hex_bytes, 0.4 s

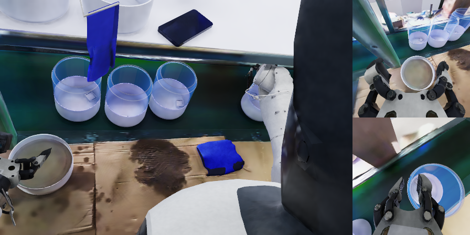R 547 681 775, 36 53 77, 90 3 -44, 35. L -207 657 325, 8 27 96, 100 2 -9, 120. Camera 879, 21 80 57, 97 -26 0

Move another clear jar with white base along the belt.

8DB7F677A7D59767B09F4800800800800800800000
